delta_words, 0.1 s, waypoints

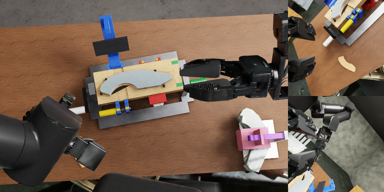R 83 689 172, -100 -1 -6, -5 71 70, 48. L -218 885 135, -16 94 29, -57 15 -80, 49. Camera 1266, 0 98 20, 100 0 0

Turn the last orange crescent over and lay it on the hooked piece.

R right 0 tipaway 0 open 2 L left 3 down 7 near 27 tipnear 2 cw 4 tipright 1 close 1
